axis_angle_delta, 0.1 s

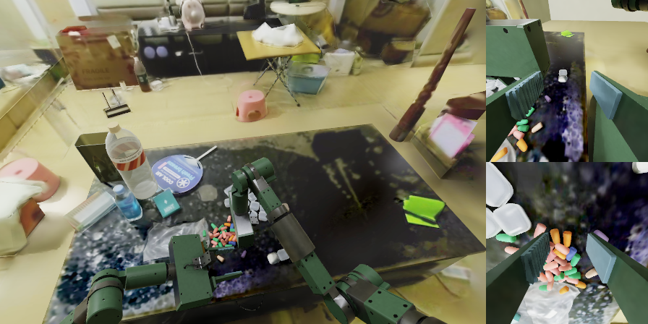R 492 9 37, -1 0 -100, -98 -22 1, 46. L 368 30 142, 30 -86 -42, -95 -33 -1, 61. Base. Camera 139 -1 757, 69 0 -72, 0 -100 0

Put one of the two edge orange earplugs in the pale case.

right position: 0.0 0.3 -0.3; gripper: 4.5
left position: 0.0 0.0 0.0; rotation: -0.30 -0.75 -0.59 0.1; gripper: 6.0
